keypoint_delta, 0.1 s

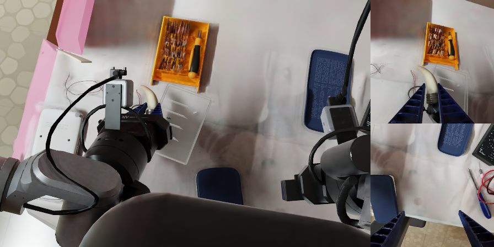R 219 725 100, -1 99 16, 100 0 7, 98. L -62 799 255, 23 63 74, 97 -24 -10, 24. Camera 852, 0 96 27, 100 0 0

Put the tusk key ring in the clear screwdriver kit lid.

R500500500496500500505500500 L512496496498508491545496490
